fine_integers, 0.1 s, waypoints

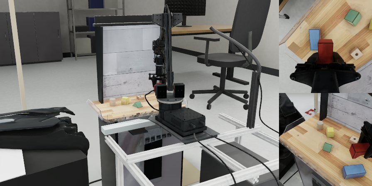R 266 -115 83, -1 1 -100, 72 69 0, 30. Camera -836 561 436, 85 -44 -29, -46 -89 -1
26571,-11463,8286,-12305,-28777,-22,2981

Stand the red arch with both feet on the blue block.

24397,-11798,7665,-12380,-28940,-65,1810
